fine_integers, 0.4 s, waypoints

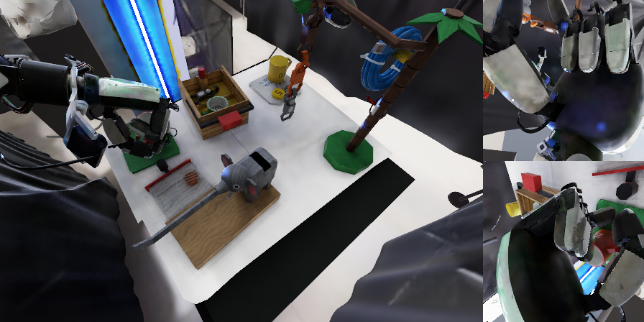R 369 -171 40, 21 -7 -98, -21 -98 3, 0, tips 16 84 73, 15 58 76, 15 73 13, 34 72 4, 50 73 -9. L 451 211 217, 48 -47 -74, 43 -61 66, 33, tips 35 -105 68, 35 -44 70, 19 -73 9, 32 -72 -5, 47 -70 -19. Camera 668 -182 402, -41 33 -85, 60 80 2
36923,-17122,4019,30565,-3205,3330,0,1627,8425,7336,1524,5831,7613,1490,7319,1255,3416,7180,368,5023,7326,-892,45085,21096,21735,23210,7934,4305,3307,3535,-10462,6761,3452,-4436,6990,1874,-7255,927,3161,-7160,-467,4665,-7028,-1864

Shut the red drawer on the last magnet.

37074,-17186,2742,30592,-3054,3352,0,1626,8426,7337,1524,5835,7612,1489,7318,1255,3416,7180,368,5020,7325,-898,45088,21079,21739,23215,7925,4303,3678,3549,-10375,6745,3452,-4442,6988,1874,-7255,927,3161,-7160,-467,4665,-7028,-1865
